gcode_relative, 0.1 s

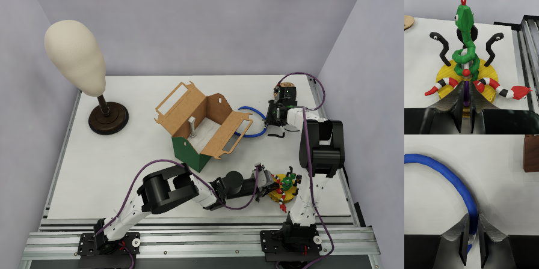R 491 -299 23, 60 8 -79, -13 -97 -20, 13. L 180 -276 63, 17 -99 -1, -99 -17 1, 7. Camera -154 3 952, 53 -1 -85, -1 -100 1

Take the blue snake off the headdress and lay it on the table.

T1 G91 G1 X0.3 Y0.7 Z-2.4 A0.0 B0.2 C-0.3 S0.0
T2 G91 G1 X0.3 Y-0.4 Z0.0 A0.0 B0.0 C0.0 S0.0
